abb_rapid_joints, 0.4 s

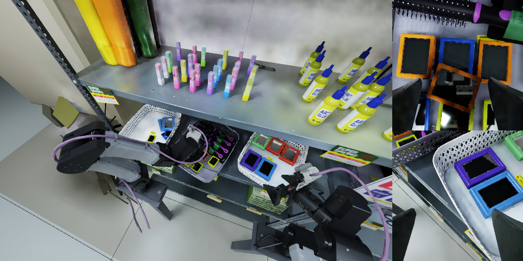R joints -2 13 23 -38 -42 -19, 163 -209 151, 68 65 -34, 69 -72 0, 87. L joints -49 69 19 6 -30 -25, 234 151 31, 79 -15 -60, -19 -98 -1, 74. Camera -120 1 700, 58 22 -79, 35 -94 0
T_ROB_R: MoveAbsJ [-2.1,12.6,23.5,-38.3,-42.4,-19.3], vmax, fine, tool0;
T_ROB_R: g_MoveTo 86.5;
T_ROB_L: MoveAbsJ [-48.7,68.6,19.4,5.8,-29.5,-24.7], vmax, fine, tool0;
T_ROB_L: g_MoveTo 73.9;

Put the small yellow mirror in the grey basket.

T_ROB_R: MoveAbsJ [-2.8,11.8,21.6,-38.2,-44.1,-20.2], vmax, fine, tool0;
T_ROB_L: MoveAbsJ [-48.4,59.9,23.7,-7.0,-30.6,-25.0], vmax, fine, tool0;
T_ROB_L: g_MoveTo 72.1;
